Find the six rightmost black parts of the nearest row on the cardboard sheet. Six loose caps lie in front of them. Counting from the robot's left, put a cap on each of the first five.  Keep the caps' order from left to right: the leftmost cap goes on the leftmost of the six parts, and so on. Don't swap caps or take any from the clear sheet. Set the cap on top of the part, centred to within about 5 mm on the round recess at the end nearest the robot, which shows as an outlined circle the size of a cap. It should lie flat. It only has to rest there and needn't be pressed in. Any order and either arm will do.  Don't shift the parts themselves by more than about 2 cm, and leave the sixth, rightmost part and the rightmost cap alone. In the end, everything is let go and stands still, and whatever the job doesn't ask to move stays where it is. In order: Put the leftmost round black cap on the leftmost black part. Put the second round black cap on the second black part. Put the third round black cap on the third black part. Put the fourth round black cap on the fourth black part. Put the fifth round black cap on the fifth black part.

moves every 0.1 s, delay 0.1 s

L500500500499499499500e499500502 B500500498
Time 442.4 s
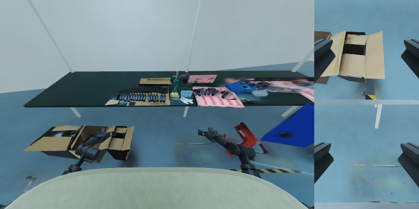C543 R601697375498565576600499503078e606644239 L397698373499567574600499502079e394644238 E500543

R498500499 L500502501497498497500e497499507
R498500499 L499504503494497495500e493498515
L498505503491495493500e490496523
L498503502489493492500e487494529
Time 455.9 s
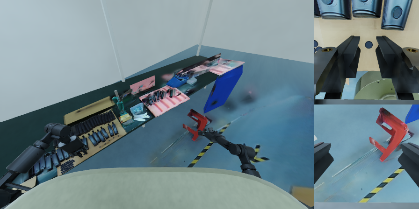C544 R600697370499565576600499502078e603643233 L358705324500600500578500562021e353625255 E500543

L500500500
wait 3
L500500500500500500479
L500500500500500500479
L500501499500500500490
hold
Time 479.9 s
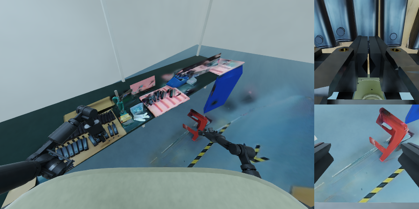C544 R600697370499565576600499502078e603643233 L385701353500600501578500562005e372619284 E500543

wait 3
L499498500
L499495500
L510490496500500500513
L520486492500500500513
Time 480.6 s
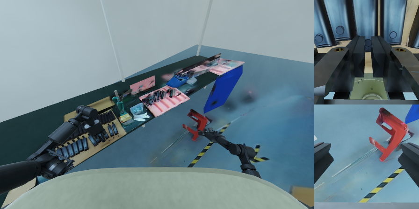C544 R600697370499565576600499502078e603643233 L385699353500600500578500562009e373619284 E500543

L521486492500500500509
L519488492
L510494496
L502499499
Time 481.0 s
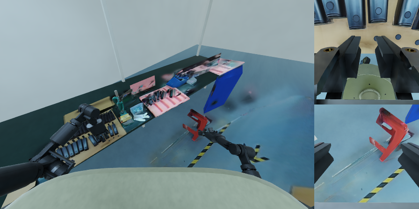C544 R600697370499565576600499502078e603643233 L393694350500600500578500562019e375621283 E500543

hold
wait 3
L503510503e504500502
L508528508e510501503
L509530507e511501503
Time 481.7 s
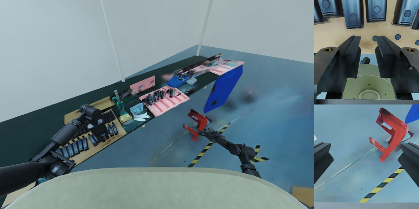C544 R600697370499565576600499502078e603643233 L394697351499600500578500563019e376621283 E500543

L505514503e505500502
L501503501
hold
hold
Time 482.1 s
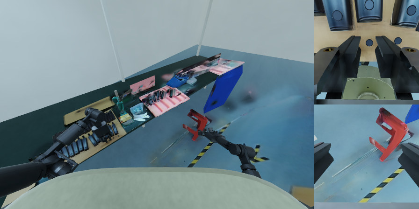C544 R600697370499565576600499502078e603643233 L396704351499600500578500563019e378622284 E500543

hold
L500500499
L500501499
L500503499
L501503499
L501503498
L500503498
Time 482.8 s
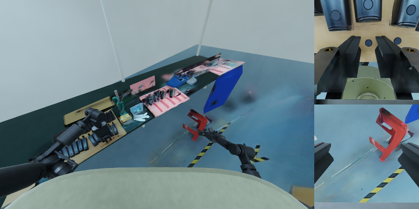C544 R600697370499565576600499502078e603643233 L396704351500600500578500562019e378622284 E500543

L500502499
L500502500
hold
L500501500
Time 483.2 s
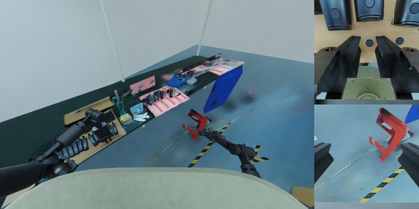C544 R600697370499565576600499502078e603643233 L396705351500600500578500563019e378622283 E500543

L500502500
L500502500
L500500500
hold
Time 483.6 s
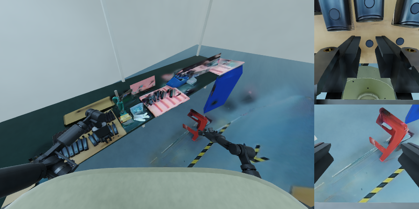C544 R600697370499565576600499502078e603643233 L396705351500600500578500562019e379622283 E500543

L500500499
hold
L500500500500500500481
L500500500500500500480
L500501497499500500490
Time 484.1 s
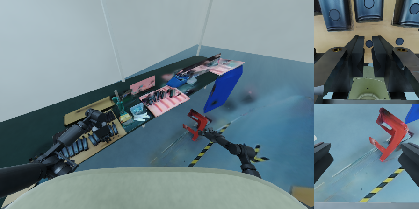C544 R600697370499565576600499502078e603643233 L396705351499600500578500562006e379622283 E500543

L500498499
L499487499
L498477498
L495481503
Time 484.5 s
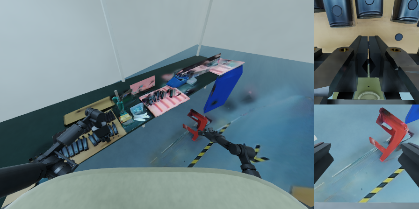C544 R600697370499565576600499502078e603643233 L397702350500600500579501562002e378622284 E500543

L492490507
L492493508
L494493507
L496495506
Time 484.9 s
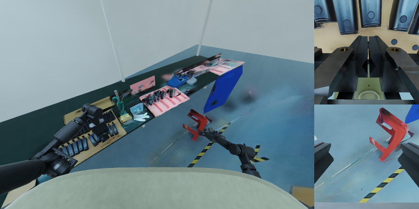C544 R600697370499565576600499502078e603643233 L394697353500600500578501562002e377619286 E500543

L497496506
L498496505
L499496504
L500498502
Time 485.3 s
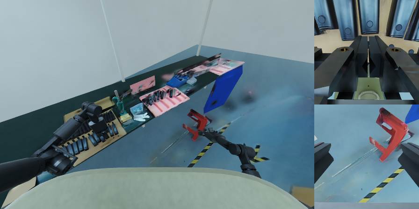C544 R600697370499565576600499502078e603643233 L393695355499600500578501562002e377617288 E500543

hold
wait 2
L499500501
L498501502
L498502502
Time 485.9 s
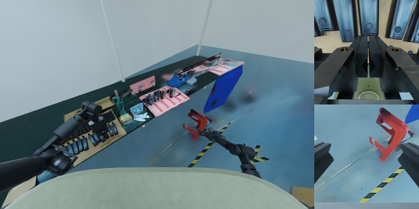C544 R600697370499565576600499502078e603643233 L392695356499600500578501562002e377617289 E500543

L498502502
L498502502
L499502503
L499502503
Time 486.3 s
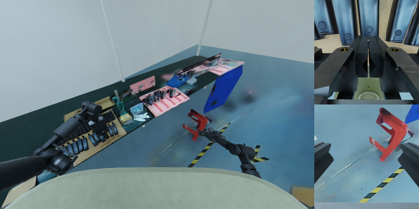C544 R600697370499565576600499502078e603643233 L391696357499600500578501562002e377616289 E500543

L498502502
L498502502
L498502502
L499502502
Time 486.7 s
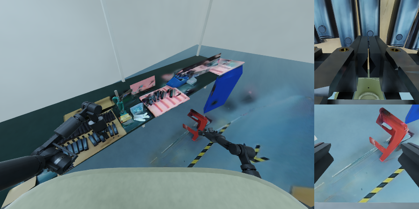C544 R600697370499565576600499502078e603643233 L390697358499600500578501562002e377616290 E500543

L499502502
L498502502
L498502502
L499502502
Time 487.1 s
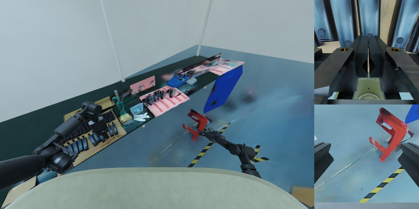C544 R600697370499565576600499502078e603643233 L390698359499600500578501562002e377615290 E500543

L499502502
L499503502
L499503502
L499502502
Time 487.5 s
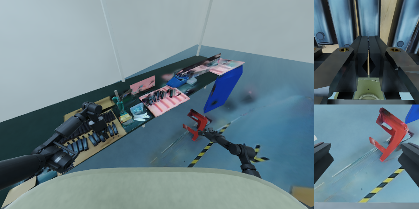C544 R600697370499565576600499502078e603643233 L389699359499600500578501562001e377615291 E500543

L499502501
L499502501
L500502500
L500502500
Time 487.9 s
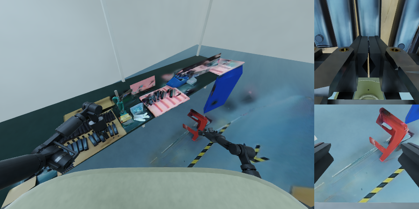C544 R600697370499565576600499502078e603643233 L389700360499600500578501562001e377615291 E500543

hold
L500501500
L500502500
L500502500
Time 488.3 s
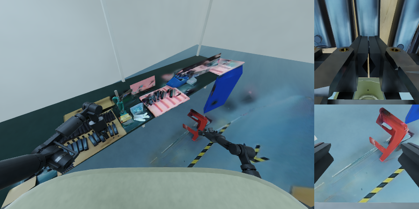C544 R600697370499565576600499502078e603643233 L389700360499600500578500562001e377614291 E500543

L500500500
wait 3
L500501500500500500514
L500501500500500500507
L500500500500500500505
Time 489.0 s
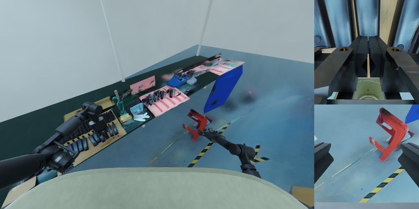C544 R600697370499565576600499502078e603643233 L389701360499600500578500562005e377615291 E500543

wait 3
L500498500
L500495500
L513488497500500500513
L527482494500500500513
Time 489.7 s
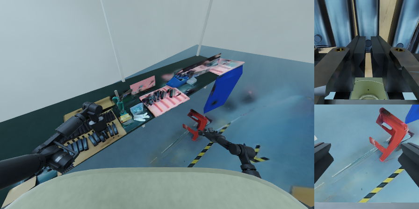C544 R600697370499565576600499502078e603643233 L390699360499600500578501562008e378615291 E500543

L529482494500500500510
L526483494
L514490496
L503498499
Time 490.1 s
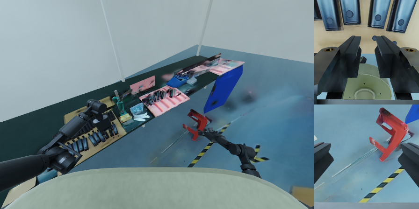C544 R600697370499565576600499502078e603643233 L402692357500600500578500562018e382616291 E500543

hold
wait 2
L501512501e499500500
L504535503500501500500e499501499
L504538502e500501500
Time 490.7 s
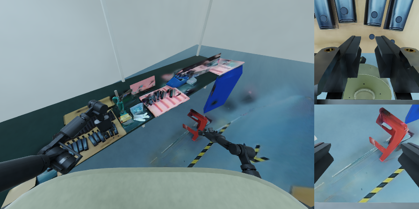C544 R600697370499565576600499502078e603643233 L403696358500600500578500562018e382616291 E500543

L501518500e499501499
L500503500
hold
hold
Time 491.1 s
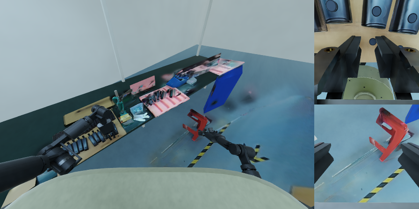C544 R600697370499565576600499502078e603643233 L403704357499600499579501562018e382617291 E500543

hold
L501501501
L502501502
L502501502
L502502502
L501501501
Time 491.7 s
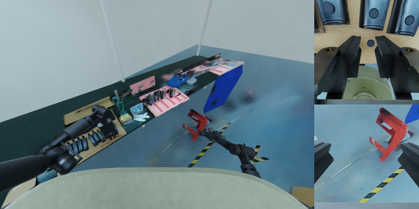C544 R600697370499565576600499502078e603643233 L403704358499600499578501562018e383616292 E500543

L501501501
L502501502
L502501502
hold
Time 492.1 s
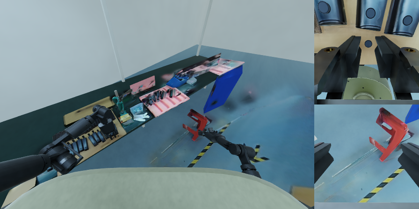C544 R600697370499565576600499502078e603643233 L404705359499600499578501562018e383616292 E500543

L500501500
L499502500
hold
L500501500
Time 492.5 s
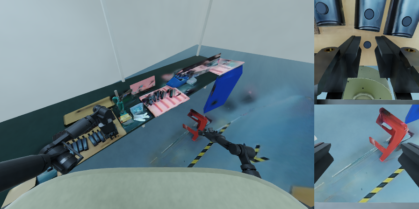C544 R600697370499565576600499502078e603643233 L404705359500600500578501562018e384616292 E500543

L500500500
hold
hold
hold
L500501500500500500481
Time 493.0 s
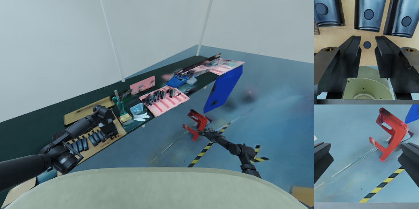C544 R600697370499565576600499502078e603643233 L404705359499600500579501562018e384616292 E500543

L500501500500500500481
L500500500500500500491
hold
L500489499
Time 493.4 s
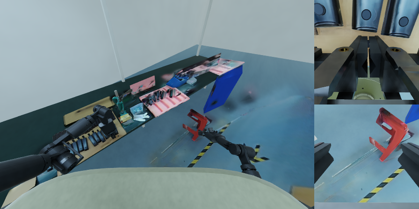C544 R600697370499565576600499502078e603643233 L404705359500600500579500562002e384615292 E500543

L499477499
L495482504
L492489509
L494493509
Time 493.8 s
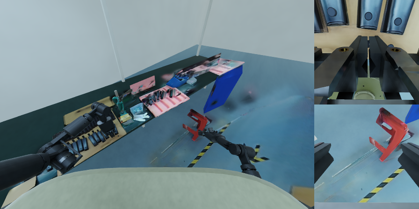C544 R600697370499565576600499502078e603643233 L403699360499600499579501562002e383614293 E500543

L497495508
L499496506
L499496505
L500498503
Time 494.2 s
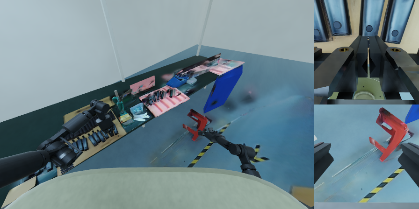C544 R600697370499565576600499502078e603643233 L401697362499600499578501562002e382612295 E500543

hold
hold
hold
L499500501
L498501502
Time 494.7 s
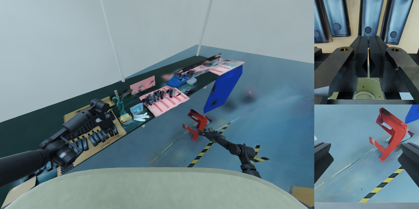C544 R600697370499565576600499502078e603643233 L401697363499600499579501562002e383611296 E500543

L498501502
L498502502
L498502503
L498501503
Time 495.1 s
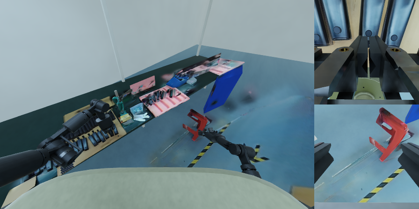C544 R600697370499565576600499502078e603643233 L400698364499600499579501562002e383610296 E500543

L499501502
L499502502
L498502502
L498502502
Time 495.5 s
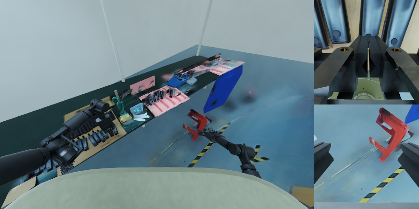C544 R600697370499565576600499502078e603643233 L399698365499600499579501562002e383610297 E500543

L498503502
L498502502
L499502502
L499503502
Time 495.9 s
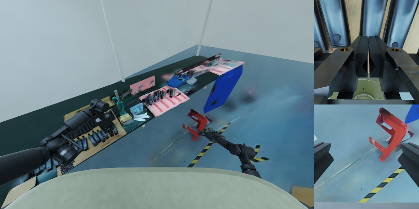C544 R600697370499565576600499502078e603643233 L399700365499600499578501562002e383609298 E500543

L499502501
L500501500
L500502500
hold
